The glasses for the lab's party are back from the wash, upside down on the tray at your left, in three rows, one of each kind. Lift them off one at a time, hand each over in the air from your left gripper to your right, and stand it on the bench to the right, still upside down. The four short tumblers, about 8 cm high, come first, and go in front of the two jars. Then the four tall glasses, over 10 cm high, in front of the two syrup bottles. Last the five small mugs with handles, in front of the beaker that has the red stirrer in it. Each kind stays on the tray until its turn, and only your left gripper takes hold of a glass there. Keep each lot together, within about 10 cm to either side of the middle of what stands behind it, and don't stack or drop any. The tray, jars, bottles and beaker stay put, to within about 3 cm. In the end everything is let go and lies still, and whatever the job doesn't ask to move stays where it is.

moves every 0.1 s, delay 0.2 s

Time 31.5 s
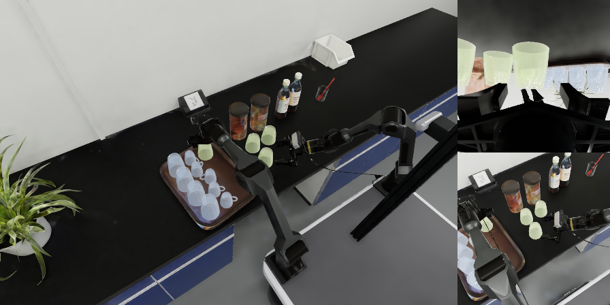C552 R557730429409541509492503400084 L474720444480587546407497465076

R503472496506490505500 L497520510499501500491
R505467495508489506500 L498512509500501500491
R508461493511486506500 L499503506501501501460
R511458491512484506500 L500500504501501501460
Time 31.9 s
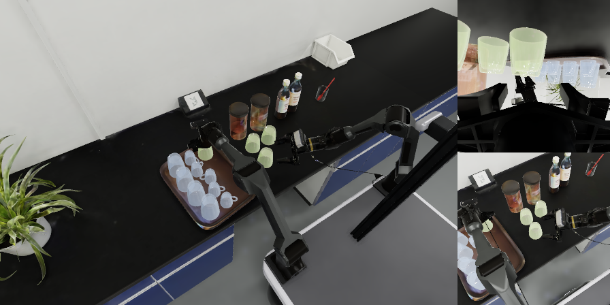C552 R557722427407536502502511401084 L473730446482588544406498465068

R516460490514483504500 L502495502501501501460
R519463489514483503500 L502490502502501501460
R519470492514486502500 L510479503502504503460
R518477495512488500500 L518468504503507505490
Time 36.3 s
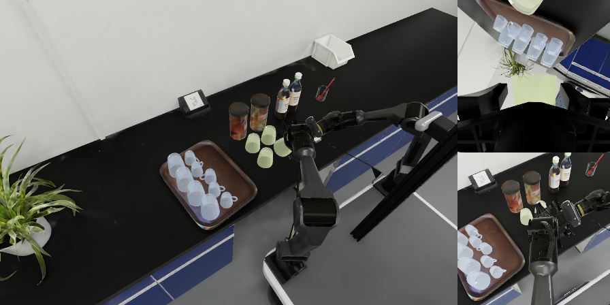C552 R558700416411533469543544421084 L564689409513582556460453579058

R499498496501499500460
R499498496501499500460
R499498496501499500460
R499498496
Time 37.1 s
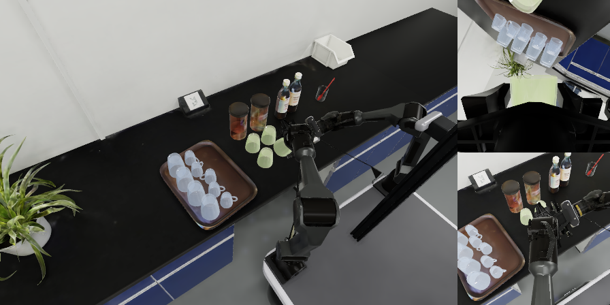C552 R557700415411534469544544422070 L564689409513582556459453578079

R514508512494507499490 L495494493502499499500
R522517521490512497490 L491491490503497499500
R526530534484519496490 L480494484503492498500
R526538542481523495490 L469501481502488497500
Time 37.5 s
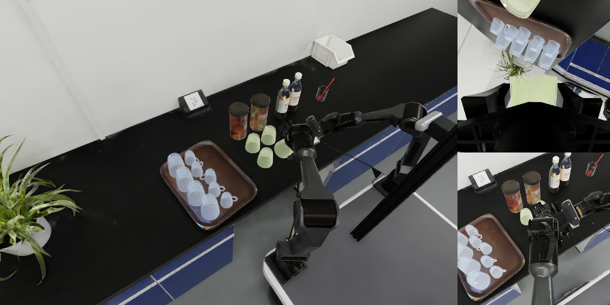C552 R561704417411535471542539418070 L564686408514580558459451577082

R517545550480526496490 L455511478500482494496
R509551554481526497490 L447519476499477492500
R500552553484523498490 L441525474498473490500
R496550549487519499490 L438529472497471489500
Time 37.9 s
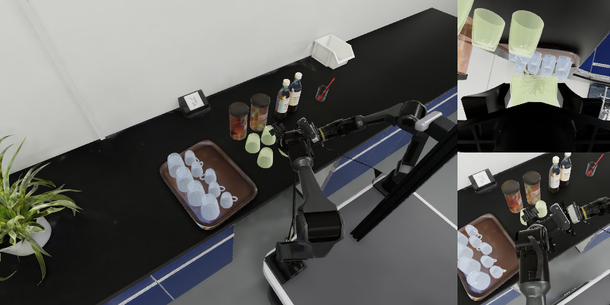C552 R567719431408538490517517403070 L551686402507578562444452567079

R494541536492513500490 L438531471498470488500
R492530527495508501490 L439532469498469488500
R494516514498503502490 L440532468499468487500
R495507506500500503490 L440531467499467487500
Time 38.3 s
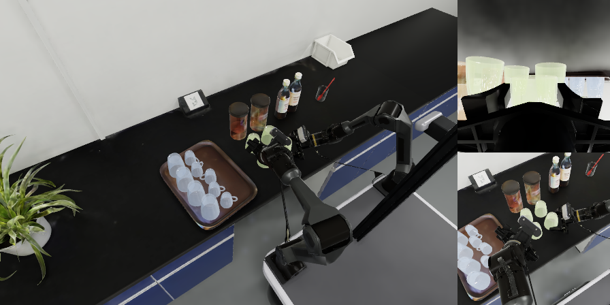C552 R566740444411545504496502400070 L531693394495579562420460544079

R497498501502498504490 L441531465500467487500
R496492500502497505490 L443533464501467486500
R497489498503496505516 L444536463501468485500
R498489498503496505516 L445536462501468485500
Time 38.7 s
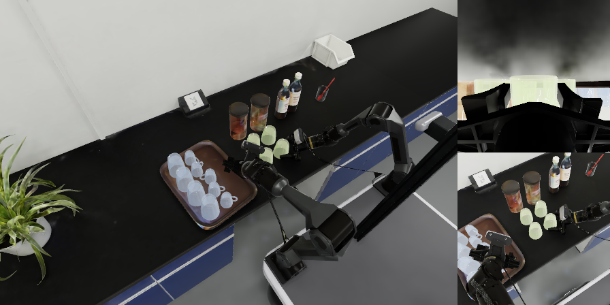C552 R566745446412546506493499400070 L510699385480578559405469510079

R504485497503497505513 L451536463500471486500
R510481496502498504500 L457536464500473486500
R520475495502499504500 L469534469500479487500
R527471494502500504500 L478531474500484488500
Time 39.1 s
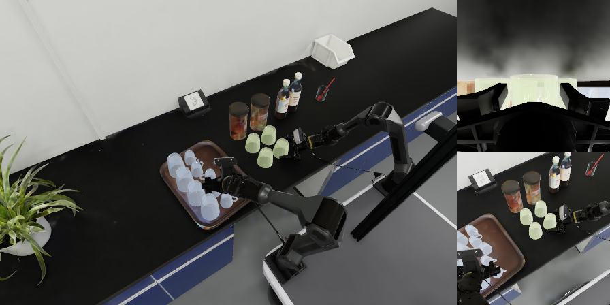C552 R566744446411546506493500400084 L492706376471579553404479479079

R528474494502500503500 L489525483500490490500
R526477493502500503500 L497521489499494492500
R517484493502498503500 L503516494499498494500
R509491493502497503500 L505513496499499495500
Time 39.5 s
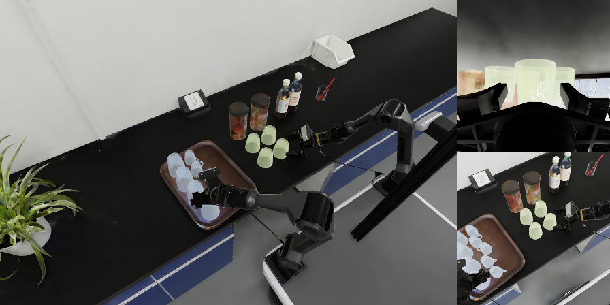C552 R574736446411545510489500401084 L482712369468581549408487462079

R504494494502496503500 L506512497499499495500
R503495493501496503500 L507512497499500495500
R503495493501496503500 L507512497499500494500
R503495493501496503500 L508512497499500494500
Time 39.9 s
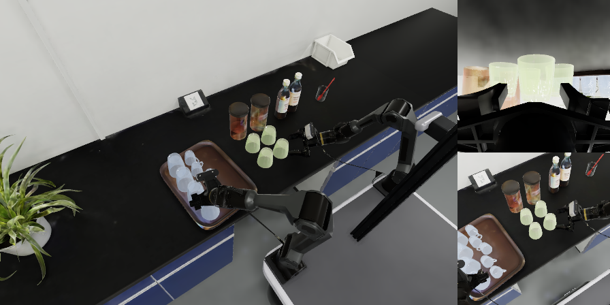C552 R576735446411545511488500401084 L481712369468581548409487461079

R502496494502496502500 L507510497499500495500
R501497495502497501500 L507507498499500496500
R501498497 L505504499
L503502500
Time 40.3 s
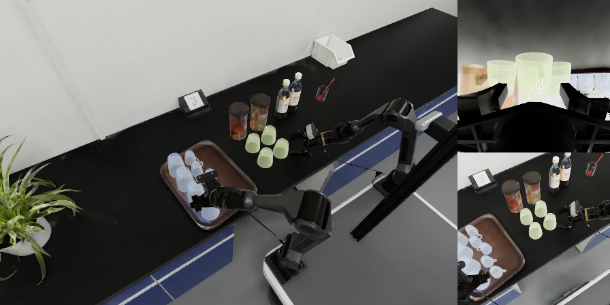C552 R576734445410543509490501400084 L482715369470583548409490461079

hold
hold
hold
hold
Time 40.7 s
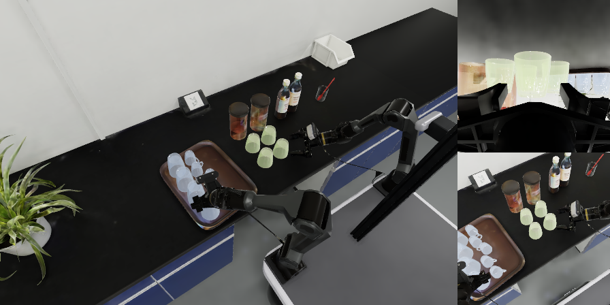C552 R577734444410542509491501400084 L483715369471583547409491460079

R500498500 L499509502499501498500
R500495500500500501500 L498517503498502496500
R498488498502499502500 L498522505497502494500
R497482496503498503500 L497521506497502494500
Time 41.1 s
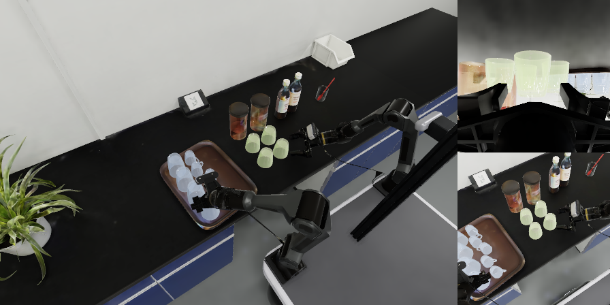C552 R577733444410542509491502400084 L483718369474585546408494460079

R495474490505494504500 L496513506498502497490
R492469485507491504500 L496506506500501499490
R490462477509487505500 L496500505500501501460
R487456472511485505500 L496496504501501502460
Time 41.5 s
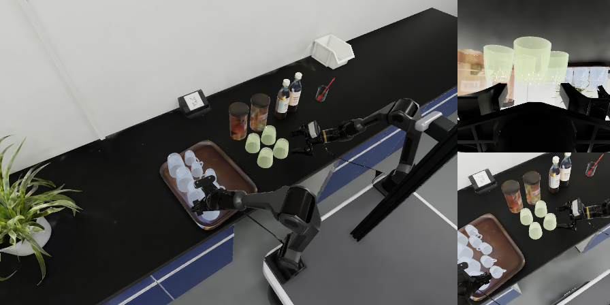C552 R576726443408538506496508400084 L483725369481588543408499462070

R487454467514482505500 L497491504502501503460
R488456463515481503500 L497487503502501504460
R492463466515482502500 L499474502504501508460
R494468470514484501500 L501461501506500512490
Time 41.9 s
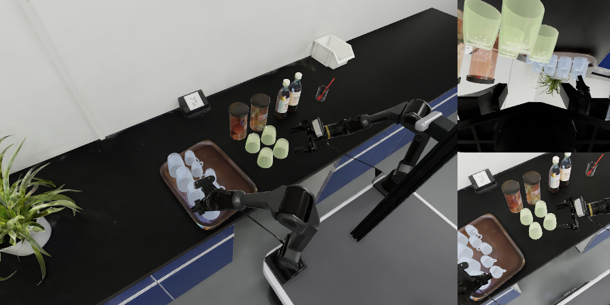C552 R573711433406533492516524404084 L483726369481588543408499462060

R496475478511489500500 L505444501508501517490
R496480483509492500500 L509434501509502520490
R496486491506496500500 L519435509508508520490
R495491497503499500500 L529440516507513520490
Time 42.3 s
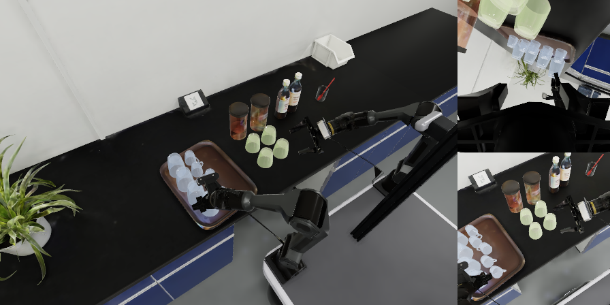C552 R572702423408534480534539415084 L485713369471582549408490462060

R494495502 L543453528503522517490
R494497504499503500500 L552463537500529516490
R494498506498504500500 L559472543497535514490
R493498506498504500500 L562475546496538514490
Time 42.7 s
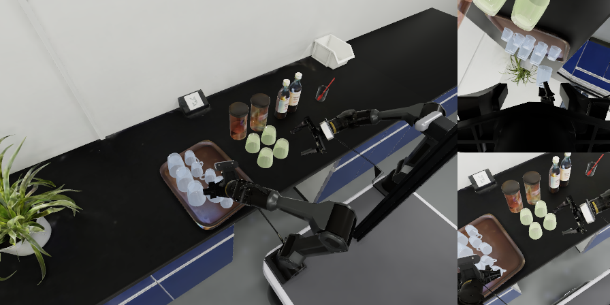C552 R573700421409535477538543418084 L500699375470576558404476483060

R493498506498505500500 L563474547497539514490
R493498507498505500500 L564472548498539515490
R494500508498505500500 L565473549499538515490
R496500507498504500500 L565476549499538514490
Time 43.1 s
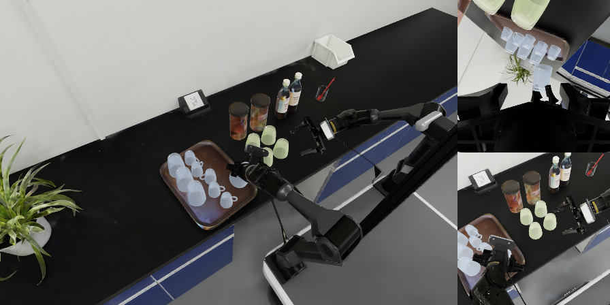C552 R572699421409535477537543418084 L525696387491578561410467529060

R497501505498503499500 L566478548500536513490
R498503503 L567478547501534513490
R499503502 L561479541503529512490
R500502500 L554480535504524510490
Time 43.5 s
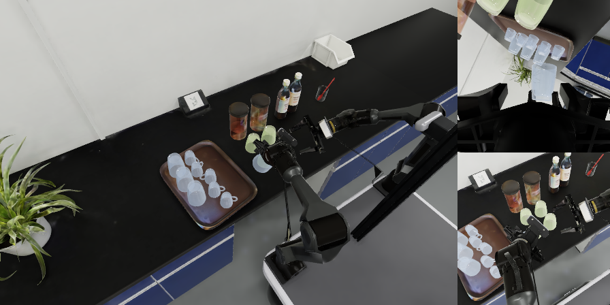C552 R571699422408535480535542416084 L548693400508582556436461567060

L538481526505517508490
L525482520506512506490
L512482514507506504490
L503482511508503502490
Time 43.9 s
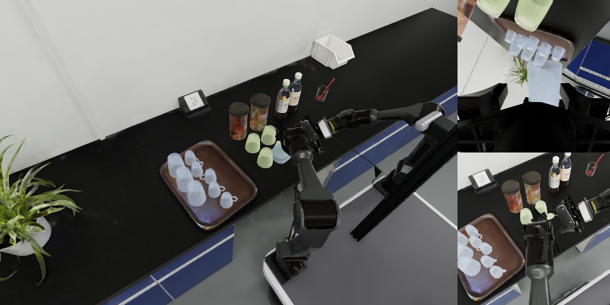C552 R571699422409535480535542416084 L564692406515585551457459581060

L499482510508501502490
L499482510508501502490
L499482509508500501490
L499482509508500501490
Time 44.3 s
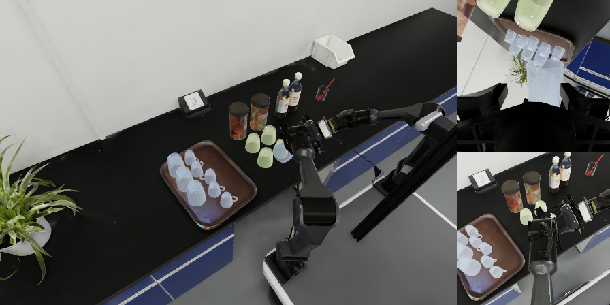C552 R571699422409535480535542416084 L565693406515585550459459582060

L499484508507500501490
L499487506506500501490
L500491504504500501490
L500494501
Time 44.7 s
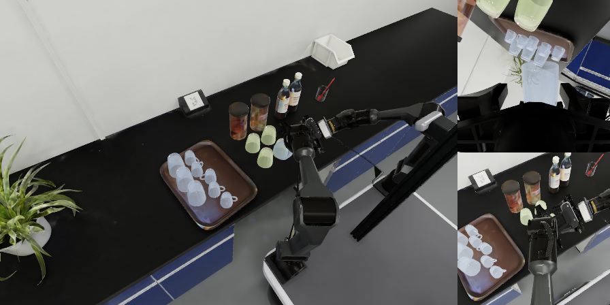C552 R571699422409535480535542416084 L564690408514583553459456580060

L500496500
L500498500
hold
hold
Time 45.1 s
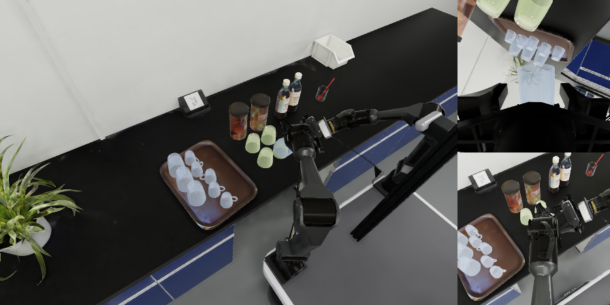C552 R571699422409535480535542416084 L564689408514582555460454579060

hold
R490498494501497501500
R480495487502494503500
R473494482502492503500
R471495480502491503500
R478495485502493503500
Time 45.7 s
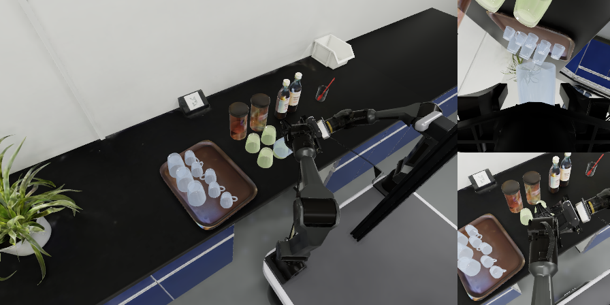C552 R566698419409534476538543418084 L564689409514582556460453579060

R486496489501496502500
R494497494501498502460
R497497497501499501460
R499497500501499501460
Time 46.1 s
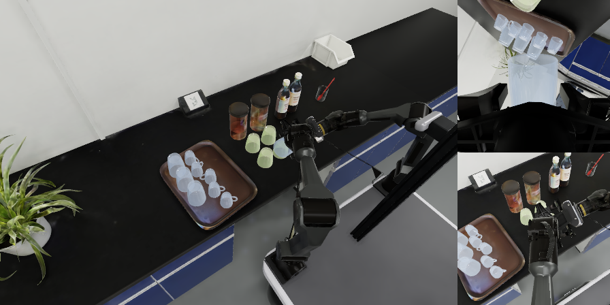C552 R560698415410533471542545421070 L564689408514582555460454579060

R499497500501499501460
R499497500501499501460
R500497499500499501460
R500497499 L500500500500500500526
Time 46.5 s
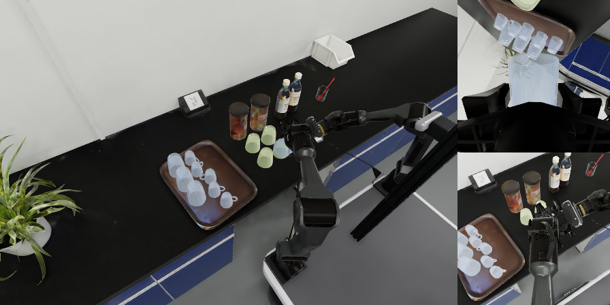C552 R560698415410533471542545421069 L564689408514582555460454579060

R500498499 L500500500500500499526
R504498503500501501490 L500498499500500499521
R507495507500502501490 L501501496499501500500
R514495523498508501490 L498500493499500499500
